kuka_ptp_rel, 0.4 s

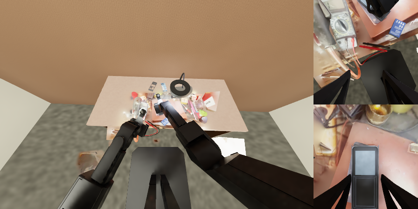R joints -18 -5 27 -56 -5 -3 50, 562 -6 23, 38 17 -91, 39 -92 -1, 57. L joints -14 -11 -21 111 5 -2 -68, 380 114 128, 38 -18 -91, -43 -90 0, 61. Torso joints 0. Base. Camera 217 25 683, 50 -1 -87, 0 -100 1

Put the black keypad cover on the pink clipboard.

R: PTP_REL {A1 -0.01, A2 0.00, A3 0.00, A4 0.00, A5 0.23, A6 -0.25, A7 -0.01}
R: GRIP(45.6)
L: GRIP(61.3)
